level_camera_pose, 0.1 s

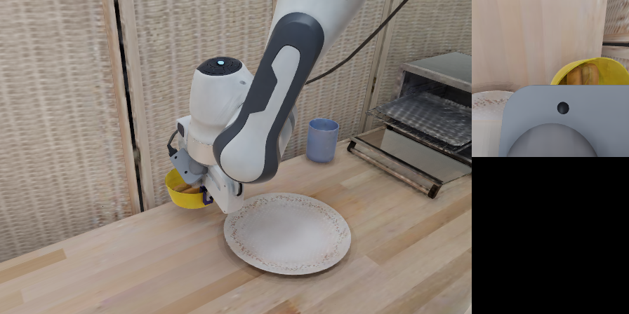R -58 475 668, -12 97 20, -51 -23 83, 2. Camera 566, 0 50 87, 100 -1 0
R486619417488597520449477583002

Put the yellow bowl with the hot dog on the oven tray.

R494614419488597519447478582000
